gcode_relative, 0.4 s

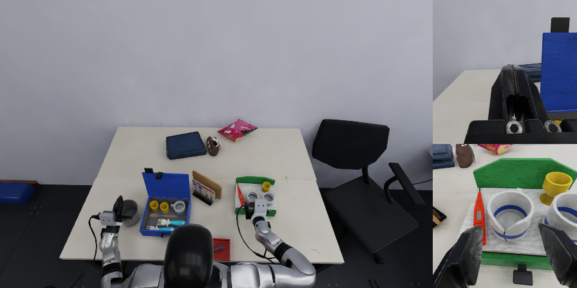R 320 -231 102, 92 4 -38, 3 -100 -2, 62. L 305 333 179, 96 -7 28, -8 -100 1, 0. Camera -116 -47 1008, 66 -2 -75, -1 -100 1

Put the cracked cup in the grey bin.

T1 G91 G1 X12.0 Y-0.2 Z-5.7 A0.2 B-0.5 C-0.6 S61.9
